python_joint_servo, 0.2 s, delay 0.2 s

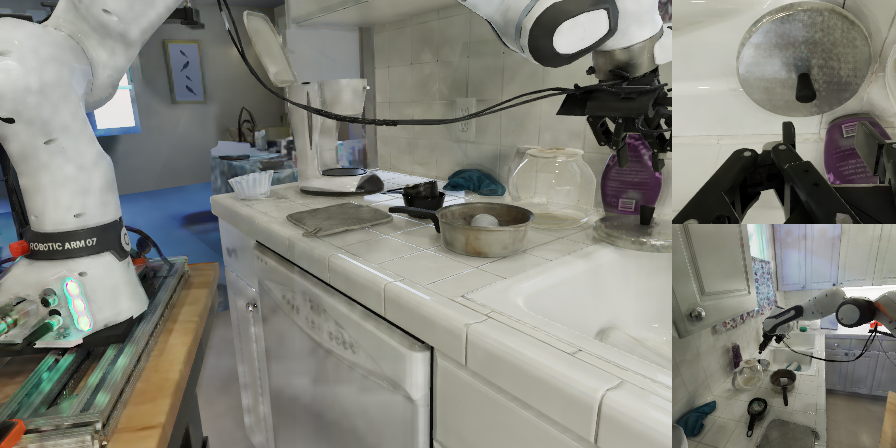R joints -4 50 5 -69 13 143 -34, 863 25 138, 42 20 -88, -41 91 1, 49. Camera 277 -643 274, 11 95 -28, 99 -13 -5
arm.servo_j([-0.072, 0.865, 0.096, -1.202, 0.232, 2.501, -0.595])
arm.gripper.move(0.049)

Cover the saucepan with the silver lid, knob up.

arm.servo_j([-0.063, 0.908, 0.081, -1.141, 0.207, 2.467, -0.565])
arm.gripper.move(0.050)
